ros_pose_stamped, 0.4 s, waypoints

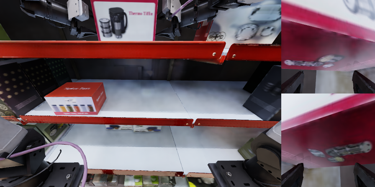R 400 -56 732, 49 84 -23, 39 2 92, 61. L 394 218 731, 60 -76 -25, -38 0 -92, 60. Camera -94 29 691, 85 -1 -53, -1 -100 1
right_pose: {position: {x: 0.3997, y: -0.0559, z: 0.7322}, orientation: {x: 0.326, y: 0.713, z: 0.618, w: 0.058}}
right_gripper: {position: 0.0610}
left_pose: {position: {x: 0.3935, y: 0.2177, z: 0.7313}, orientation: {x: -0.372, y: 0.697, z: -0.602, w: 0.112}}
left_gripper: {position: 0.0597}

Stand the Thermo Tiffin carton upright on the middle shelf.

right_pose: {position: {x: 0.4004, y: -0.0529, z: 0.7342}, orientation: {x: 0.327, y: 0.711, z: 0.619, w: 0.063}}
right_gripper: {position: 0.0606}
left_pose: {position: {x: 0.3924, y: 0.2159, z: 0.7335}, orientation: {x: -0.374, y: 0.696, z: -0.602, w: 0.115}}
left_gripper: {position: 0.0594}
